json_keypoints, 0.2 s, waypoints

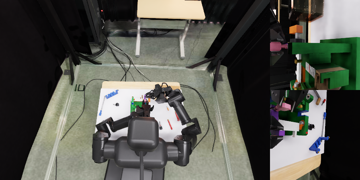R 481 -57 135, 1 87 -49, 100 1 3, 10. L 419 -44 147, 87 2 -50, -2 100 0, 17. Camera -88 36 1337, 46 1 -89, 3 -100 1
{"right": {"points": [479.8, -161.3, 194.1, 466.2, -56.7, 135.0, 495.7, -56.4, 136.0]}, "left": {"points": [314.9, -46.2, 206.4, 418.5, -25.2, 146.7, 419.4, -62.6, 146.7]}}

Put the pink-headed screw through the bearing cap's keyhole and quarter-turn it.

{"right": {"points": [480.1, -160.6, 194.3, 470.9, -56.1, 135.2, 490.9, -55.9, 135.8]}, "left": {"points": [315.1, -45.3, 200.8, 418.8, -33.9, 140.7, 419.1, -53.9, 140.7]}}
